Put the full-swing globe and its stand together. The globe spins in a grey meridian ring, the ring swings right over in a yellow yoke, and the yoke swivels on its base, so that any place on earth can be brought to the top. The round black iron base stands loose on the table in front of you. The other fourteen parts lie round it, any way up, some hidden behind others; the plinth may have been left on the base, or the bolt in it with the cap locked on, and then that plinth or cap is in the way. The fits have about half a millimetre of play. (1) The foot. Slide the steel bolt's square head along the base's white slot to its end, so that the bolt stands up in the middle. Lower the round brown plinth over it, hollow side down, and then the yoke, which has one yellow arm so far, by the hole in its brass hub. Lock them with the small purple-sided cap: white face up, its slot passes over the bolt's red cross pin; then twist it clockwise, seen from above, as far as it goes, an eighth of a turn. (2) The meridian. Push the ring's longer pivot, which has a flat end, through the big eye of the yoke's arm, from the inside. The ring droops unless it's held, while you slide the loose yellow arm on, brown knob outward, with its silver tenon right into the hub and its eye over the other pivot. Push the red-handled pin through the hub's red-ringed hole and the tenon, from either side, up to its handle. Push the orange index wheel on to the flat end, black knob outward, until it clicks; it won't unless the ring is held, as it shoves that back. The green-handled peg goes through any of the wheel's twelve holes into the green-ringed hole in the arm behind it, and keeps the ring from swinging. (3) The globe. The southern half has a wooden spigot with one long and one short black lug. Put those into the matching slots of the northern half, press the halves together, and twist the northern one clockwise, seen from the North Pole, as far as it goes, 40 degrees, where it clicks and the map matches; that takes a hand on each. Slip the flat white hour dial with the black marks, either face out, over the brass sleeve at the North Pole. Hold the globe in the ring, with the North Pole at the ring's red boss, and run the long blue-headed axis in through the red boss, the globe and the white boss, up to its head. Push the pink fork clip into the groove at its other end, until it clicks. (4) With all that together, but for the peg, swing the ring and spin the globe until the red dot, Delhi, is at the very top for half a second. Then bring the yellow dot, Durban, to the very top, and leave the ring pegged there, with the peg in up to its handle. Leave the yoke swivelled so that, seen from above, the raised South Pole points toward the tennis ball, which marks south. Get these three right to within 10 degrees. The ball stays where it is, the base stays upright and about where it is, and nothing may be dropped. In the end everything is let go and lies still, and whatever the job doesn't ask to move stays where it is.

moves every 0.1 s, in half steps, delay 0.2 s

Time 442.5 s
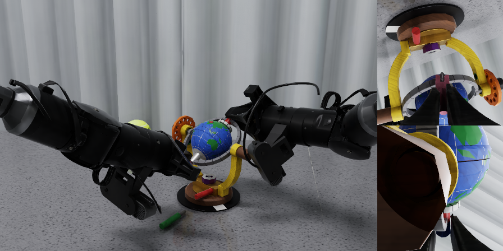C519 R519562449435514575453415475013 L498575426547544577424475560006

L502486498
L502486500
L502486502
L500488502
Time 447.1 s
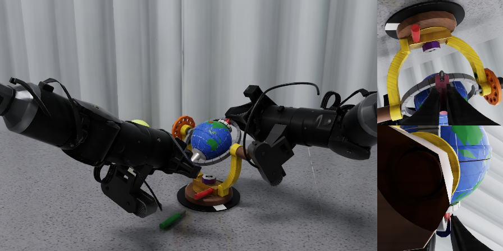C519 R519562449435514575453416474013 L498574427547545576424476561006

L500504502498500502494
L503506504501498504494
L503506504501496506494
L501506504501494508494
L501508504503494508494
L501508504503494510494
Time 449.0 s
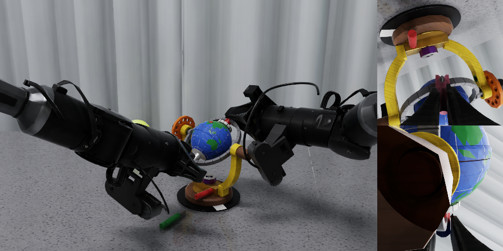C519 R518562449435514575453416474013 L499576428541546579424470557006

L502500500500500500507
L506496497
L506496497
L506496497
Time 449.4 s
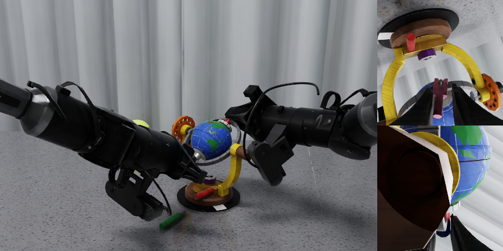C519 R518562449435514575453416474013 L499576428539546580423470556017

L498490488
L493484479
L489482475
L485486478
L485492480
L487494482
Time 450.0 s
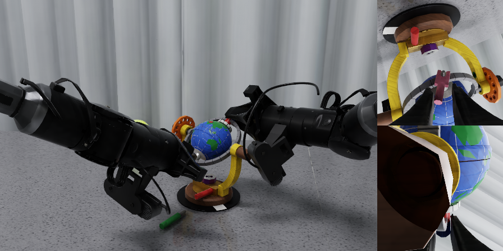C519 R518562449435514575453416474013 L499574426540545579423470556017

L489494481
L489494481
L489496481
L492500485
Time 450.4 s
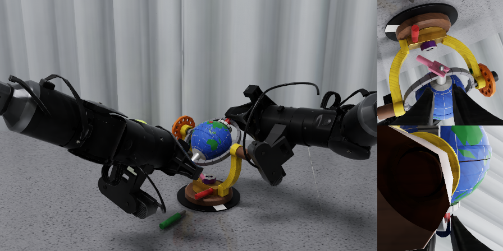C519 R518562449435514575453416474013 L497572423540545580422470556017

L495502491
L497504492
L497504494
L497504494
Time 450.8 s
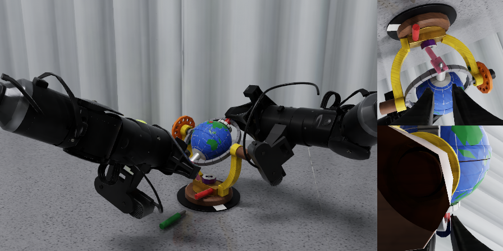C519 R518562449435514575453416474013 L496571422540545580422470555017

L497504494
L499504496
L499502496
hold
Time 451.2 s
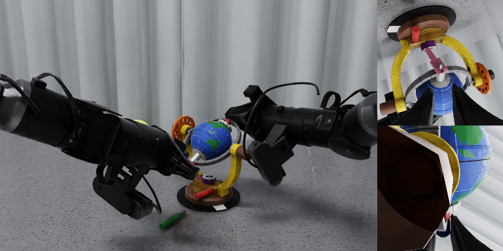C519 R518562449435514575453416474013 L496572422539545580422470555017

hold
hold
hold
R502506502490502503500 L494496501494490489508
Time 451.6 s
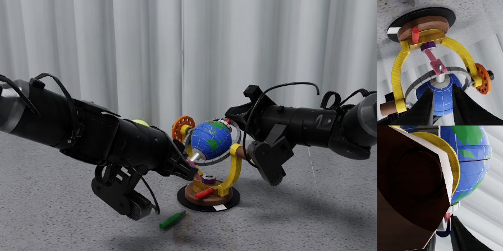C519 R518562449435514575453416474013 L495572421539546580422470556017

R505510503479504509500 L484492502489480479508
R505516505471506512500 L474490504484470470500
R505518505467506513500 L467488507481464466500
R505518503467504513500 L465488507479462467500
R505518503467504513500 L466488505479462465500
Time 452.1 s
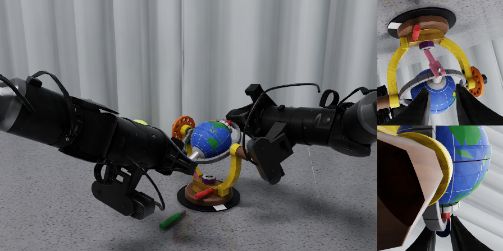C519 R519563449436518574457411485013 L493571421537546581415481550024

R502518502468502515500 L468486502481462464500
R505520503468502515500 L470488500481464464500
R505520503470502518500 L471490498481464464500
R505522503473500522500 L473492496481464464500
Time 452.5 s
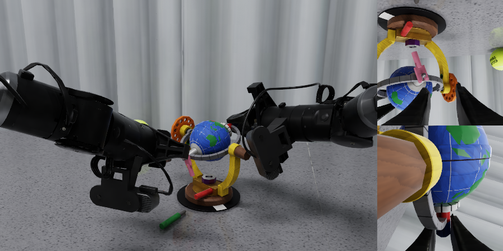C519 R520566450436526572463407502013 L488570421528550582405501532024

R502522502473498526500 L473494494481464464500
R502522502474498528500 L475494491481464466500
R502520500474498528500 L476496489479464467500
R500520500476498528500 L478498487479464467500
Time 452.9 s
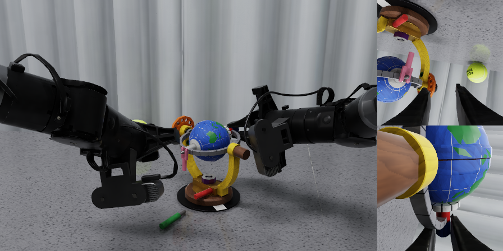C519 R520569450433529568475405516013 L482570420521554581403521511024

R498520498476498528500 L478502485479466467500
R498518498476498528500 L480502485481466466500
R496518499476498530500 L481504482481466466500
R495518497476498530500 L483504480479464467500
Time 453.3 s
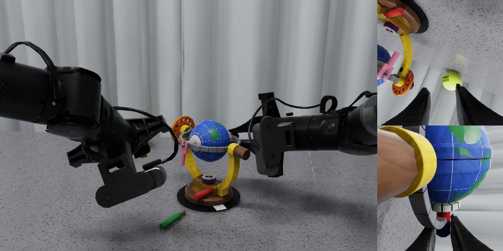C519 R520573450429528564488405529013 L477570417514560579408537489024

R494518497474498532500 L487506478479464467500
R493518495474498532500 L487506476479464467500
R493518493474498532500 L488508473478466469500
R493516493476498532500 L490510471478466469500
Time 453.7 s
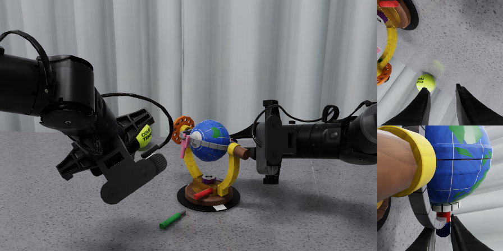C519 R520576450424526560502409541013 L472571413508567574419548465024

R495510495483498523500 L494510471478466469500
R495506497490498514500 L496512468478464471500
R497502496495498509500 L500512472478464471500
R500500498497500506500 L502514473478464471500
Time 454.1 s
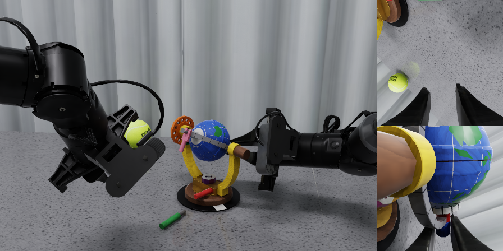C519 R519579449421522557513415551013 L468572408505575566437554444024

R500500498497500506500 L509516481480464469500
R498500498497500505500 L514516488480462469500
R498500498 L522518497481462468500
R500498498 L525520505481462468500
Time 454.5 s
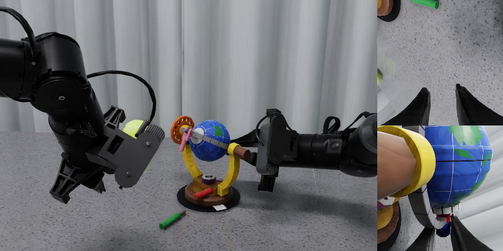C519 R519579449421522557514415552013 L467574402504581558458554427024

L527524508480460470500
L532524510480460470500
L534524511481460468500
L532524512481460468500
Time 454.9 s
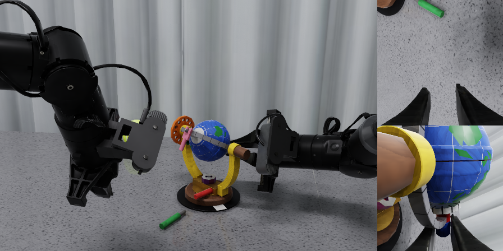C519 R519579449421522557515416552013 L469575401505586551483551416024

L534522511481458468500
L538520513481460468500
L540520515481460468500
L540520515481458468500
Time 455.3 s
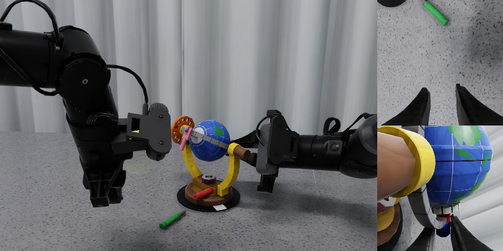C519 R519579449421522557515416553013 L472578402507590544509543410024

L541518517483458466500
L543516516483458466500
L543514518483458466500
L545512520483458466500
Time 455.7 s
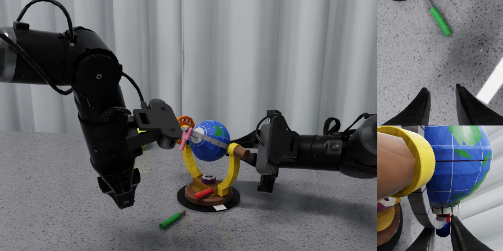C519 R519579449421522557515416553013 L475581402509593537534532412024

L545512522483456466500
L545512522481456466500
L548518526481456466500
L548522528483458466500
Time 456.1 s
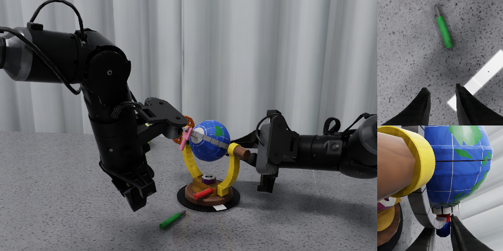C519 R519579449421522557515416553013 L478583404513594531557518420024

L541518523488470473500
L535516521493478479500
L533514520498486482500
L533514520498488482500
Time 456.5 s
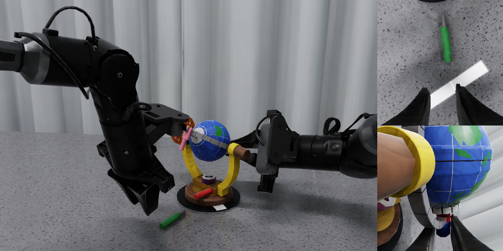C519 R519579449421522557515416553013 L482586406516595526573506432024

L531516518498490482500
L528516516498490484500
L526518515498490484500
L526520515498490486500
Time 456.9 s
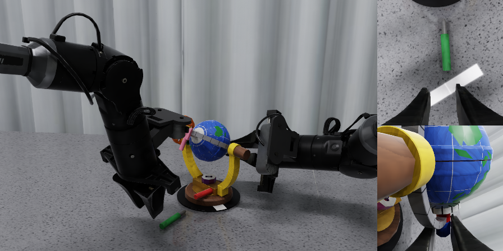C519 R519579449421522557515416553013 L484589408518595526576503435024

L524516513498490486500
L521510509498492488500
L517504508498494488500
L517502508498494488500
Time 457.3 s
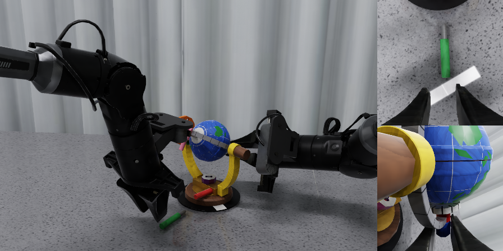C519 R519579449421522557515416553013 L485591409519595526577502437024

L517502508500496488500
L517502508501496490500
L515502506499496492500
L511502505499496494500
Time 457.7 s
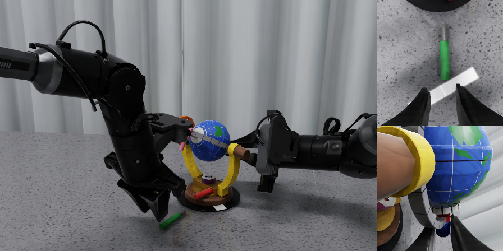C519 R519579449421522557515416553013 L486591409520594526578500437024

L506500503
L505498503
hold
hold
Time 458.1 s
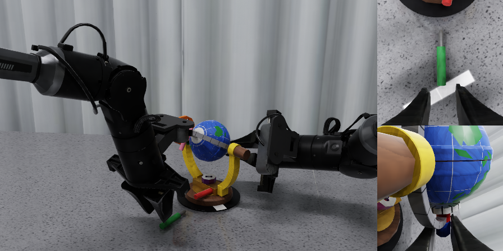C519 R519579449421522557515416553013 L487592410522594526579498439024

hold
L500512502
L503522506
L503522506
L503522506
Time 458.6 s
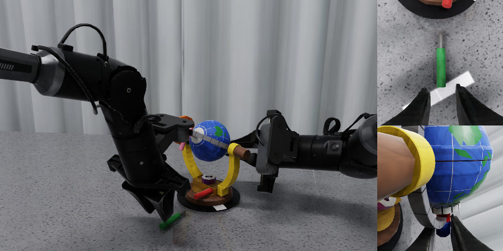C519 R519579449421522557515416553013 L487592410523594526579498439024

L503520506500500498500
L503518504
L503516504
L503516504
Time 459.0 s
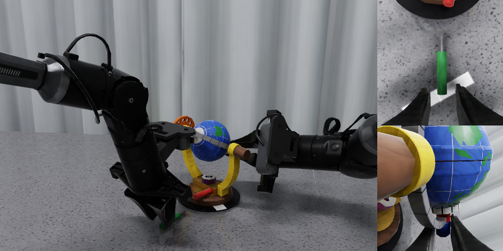C519 R519579449421522557515416553013 L488596411523594526579497439024

L503512504
L503514504
L503514504
L500512502
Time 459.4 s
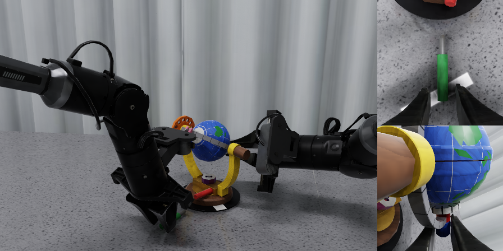C519 R519579449421522557515416553013 L488598412524594526579497439024

L500506500
hold
hold
hold
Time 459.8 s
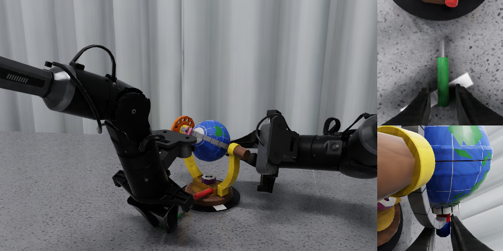C519 R519579449421522557515416553013 L489599412524594526579497439024

L498502498498502502494
L498502498498502502494
hold
hold
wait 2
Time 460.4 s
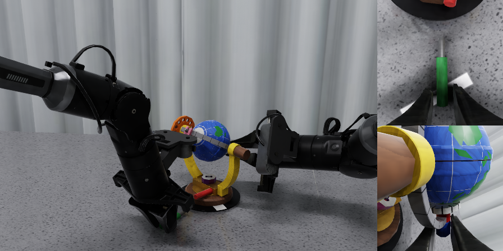C519 R519579449421522557515416553013 L489599412524594526579496439019

L498502498500500502489
L498502498500500500489
L498502498500500500495
hold
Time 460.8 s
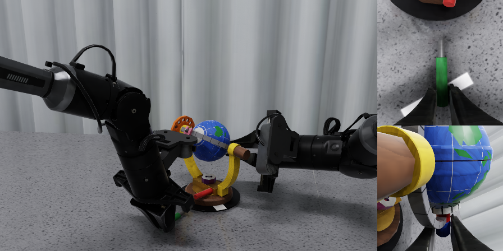C519 R519579449421522557515416553013 L489599412524594526579497439011

hold
hold
L498502500500500500491
L498502500500500500491
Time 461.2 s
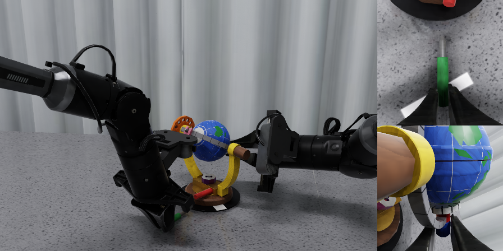C519 R519579449421522557515416553013 L489599412524594526579497439009

L498502500500500500492
hold
hold
hold
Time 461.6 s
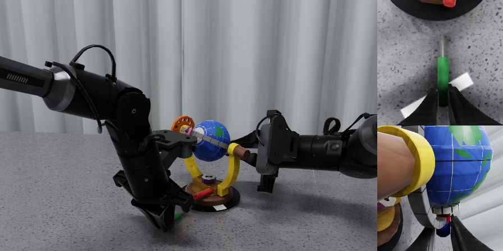C519 R519579449421522557515416553013 L489599412524594526579497439009

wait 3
L500488498
L500474498
L500462498
L502448500
L503438506
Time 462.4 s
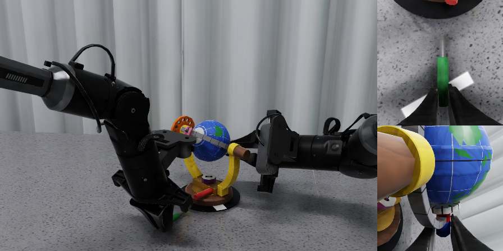C519 R519579449421522557515416553013 L488599412523594525579497439009

L504430514507500495491
L489434534516498496491
L473440554522498495491
L471448556522498497491
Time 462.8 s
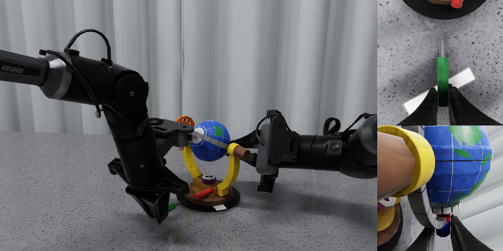C519 R519579449421522557515416553013 L486594413521595524579498439009

L466448563526500496491
L463448568530500498491
L457444572532500498491
L471452556526500498491
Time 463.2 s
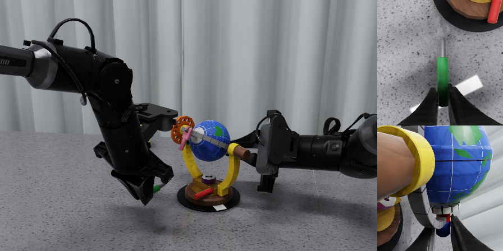C519 R519579449421522557515416553013 L479589420520593532581503441009

L469450553526500500491
L461448556528502500491
L452442563531502502491
L465448553526502500491
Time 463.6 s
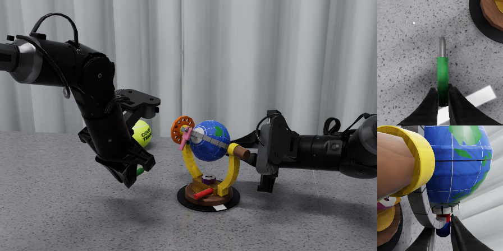C519 R519579449421522557515416553013 L472586428517589541581511443009

L464446549529502502491
L458442550531502504491
L449436557533502506491
L462442548529502502491
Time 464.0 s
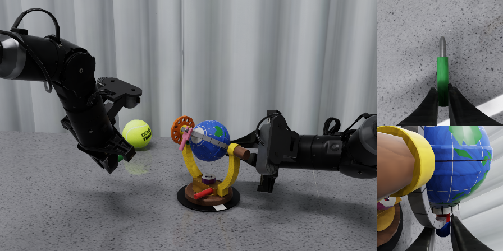C519 R519579449421522557515416553013 L463582435514586549581518445009

L462442546529502504491
L454438547529502506491
L445432552534502510491
L460438544529502506491
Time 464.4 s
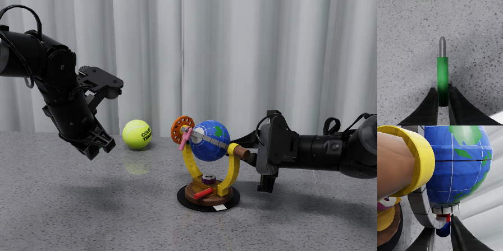C519 R519579449421522557515416553013 L454578441510582557581527447009

L473434554533506508491
L479428567540510511491
L489430564540510509491
L502428576544514510491
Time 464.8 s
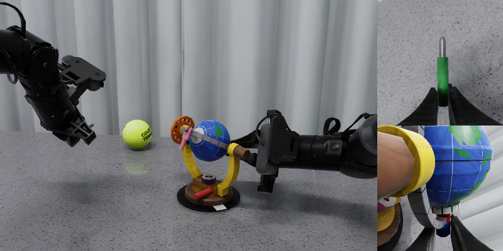C519 R519579449421522557515416553013 L445574447505576565579536451009

L516426587546520512491
L522432572540518509491
L532424572542522508491
L537416576546526510491
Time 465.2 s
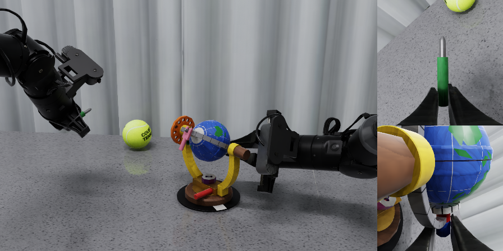C519 R519579449421522557515416553013 L442570457504565575573550453009

L547414580550532511491
L555414575550538511491
L564418566548540512491
L568418557546542512491
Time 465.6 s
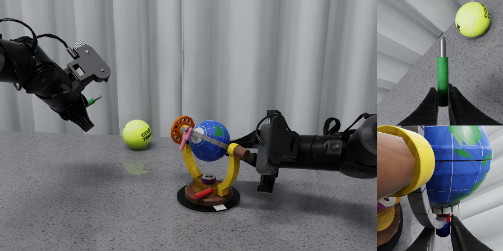C519 R519579449421522557515416553013 L445566468509553584562563453009

L569418549546542512491
L569416543546542510491
L565416535548540510491
L563414532550540511491
